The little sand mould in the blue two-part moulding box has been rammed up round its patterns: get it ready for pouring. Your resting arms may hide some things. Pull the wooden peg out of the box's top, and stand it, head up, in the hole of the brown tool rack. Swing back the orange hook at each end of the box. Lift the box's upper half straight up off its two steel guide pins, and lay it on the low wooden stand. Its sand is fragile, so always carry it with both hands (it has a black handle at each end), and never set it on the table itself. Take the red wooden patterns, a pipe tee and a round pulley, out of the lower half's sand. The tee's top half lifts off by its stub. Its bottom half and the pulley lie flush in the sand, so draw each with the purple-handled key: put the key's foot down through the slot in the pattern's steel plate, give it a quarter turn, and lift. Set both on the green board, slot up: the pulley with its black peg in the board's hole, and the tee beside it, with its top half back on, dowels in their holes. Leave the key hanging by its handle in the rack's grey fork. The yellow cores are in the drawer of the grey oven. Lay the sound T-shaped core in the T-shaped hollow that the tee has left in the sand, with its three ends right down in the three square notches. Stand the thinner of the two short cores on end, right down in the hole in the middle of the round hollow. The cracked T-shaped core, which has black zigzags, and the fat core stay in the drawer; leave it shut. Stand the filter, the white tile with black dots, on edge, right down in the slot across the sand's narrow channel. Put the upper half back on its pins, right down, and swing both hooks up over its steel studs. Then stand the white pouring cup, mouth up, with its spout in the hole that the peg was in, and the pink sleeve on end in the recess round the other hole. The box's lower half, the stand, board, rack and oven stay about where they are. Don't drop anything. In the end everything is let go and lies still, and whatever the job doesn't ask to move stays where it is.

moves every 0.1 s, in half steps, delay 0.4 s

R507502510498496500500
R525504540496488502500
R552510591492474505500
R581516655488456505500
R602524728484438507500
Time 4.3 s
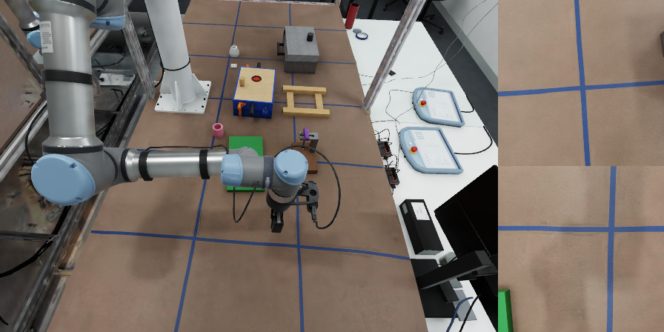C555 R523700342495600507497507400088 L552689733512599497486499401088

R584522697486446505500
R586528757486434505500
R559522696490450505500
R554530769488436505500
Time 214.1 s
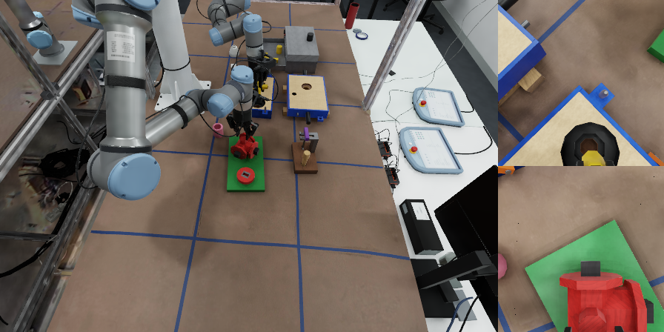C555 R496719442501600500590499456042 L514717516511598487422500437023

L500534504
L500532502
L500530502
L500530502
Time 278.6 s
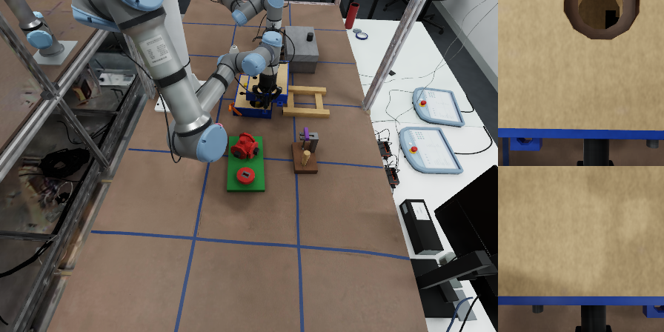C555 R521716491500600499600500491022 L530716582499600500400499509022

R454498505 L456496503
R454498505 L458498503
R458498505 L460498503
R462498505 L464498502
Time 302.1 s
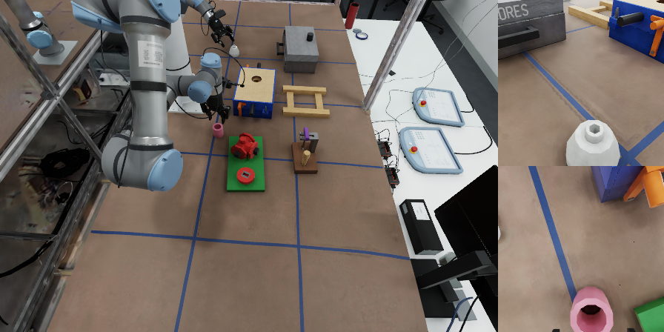C555 R465726472499600500594500465063 L472737652560562449435500424088

L508508493
L513514487
L521522483
L525526478
L527528478
L528528476
L530528476
L530528476
L525522480
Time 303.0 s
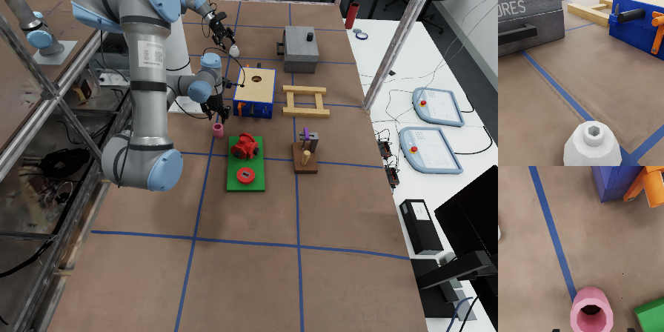C555 R465726472499600500594500465063 L474739650560562449434501424088

L519518483
L515514487
L511512489
L508508493
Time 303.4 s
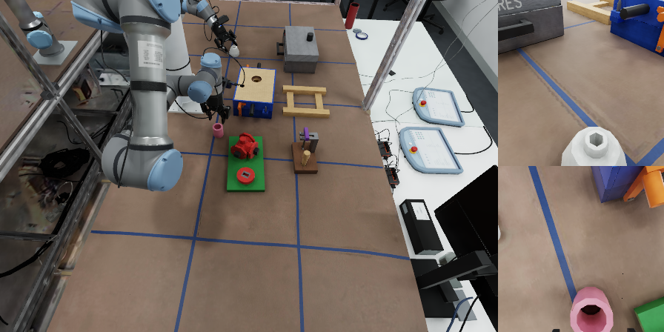C555 R465726472499600500594500465063 L477743647560562449434501424088

L506504496
L504502498500500500460
L502500500500500500460
L502500500500500500460
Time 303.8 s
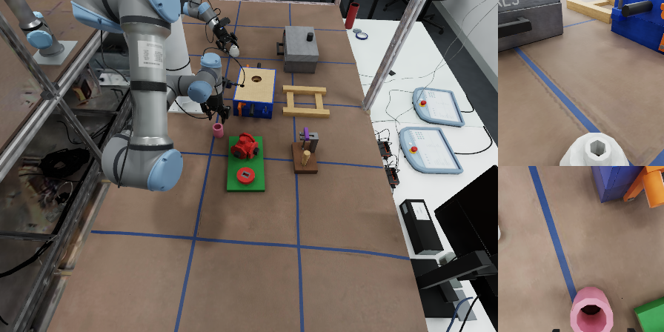C555 R465726472499600500594500465063 L479745645560562449435500424088

hold
L500500502500500500460
L500500500500500500460
L500500500498500500460
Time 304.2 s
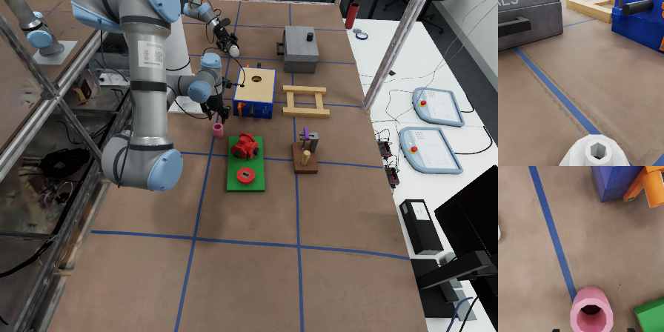C555 R465726472499600500594500465063 L479745645560562449435500424081

L500500500498500500460
L498500500500500500460
hold
hold
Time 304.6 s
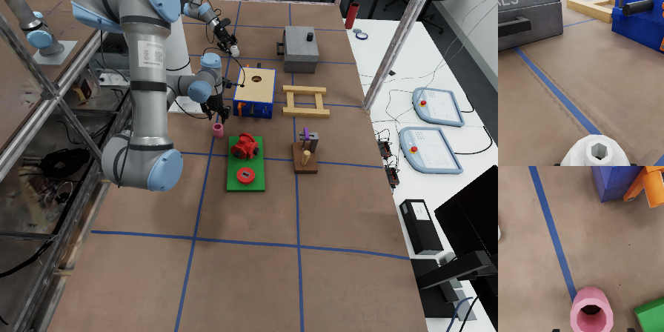C555 R465726472499600500594500465063 L480745645560562449435500424063

hold
hold
L500492502
L500484502
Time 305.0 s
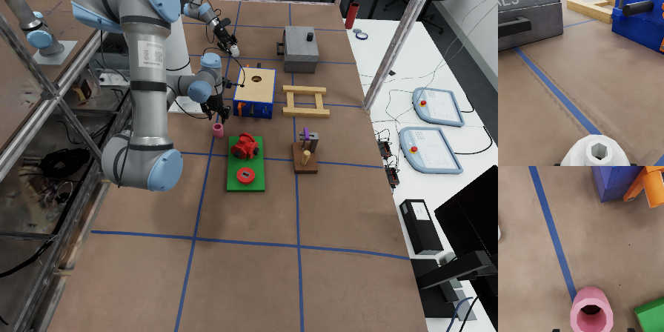C555 R465726472499600500594500465063 L480745645560561448435500424063

L502472502
L502462502
L502456500
L502452500
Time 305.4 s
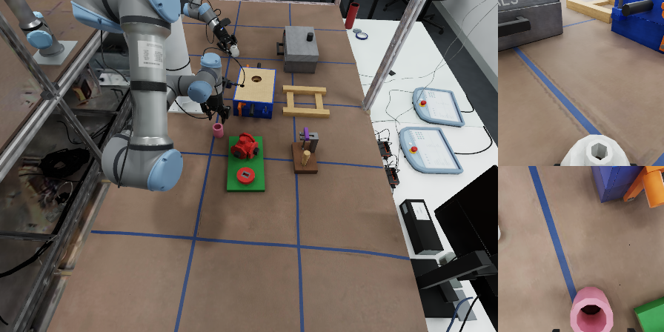C555 R465726472499600500594500465063 L479745645560562449434500424063

L502450500
L502450500
L502458502
L502458502
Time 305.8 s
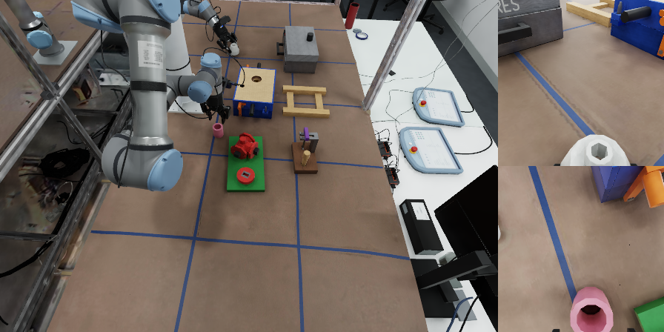C555 R465726472499600500594500465063 L479740645559562449434500425063

L502458502
L502454500
L502452500
L502450500
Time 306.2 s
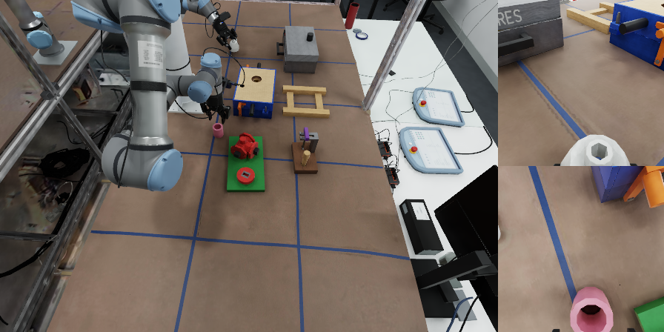C555 R465726472499600500594500465063 L479735645559562449434500425063

L502450500
L500458500
L500470502
L500482502
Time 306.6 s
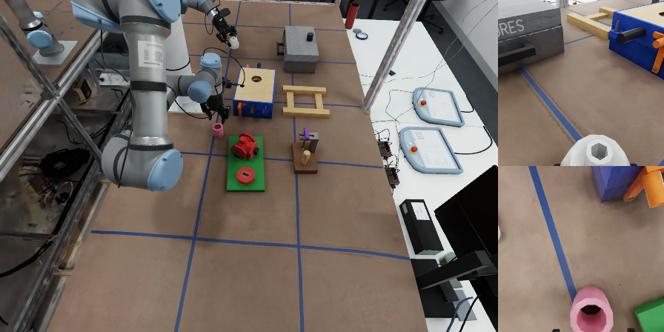C555 R465726472499600500594500465063 L479729645559562449434500425063

L502490502
L502494500
hold
hold
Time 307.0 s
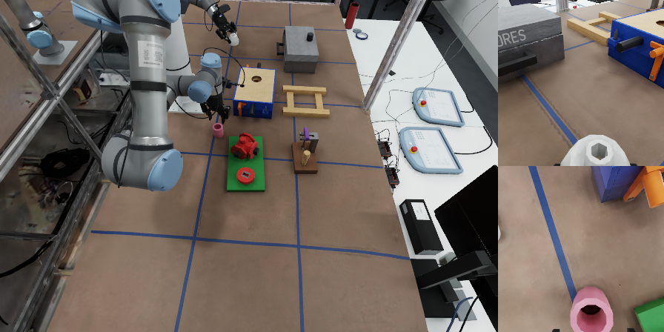C555 R465726472499600500594500465063 L479725645559562449434500425063

hold
hold
hold
L502502502498500502490
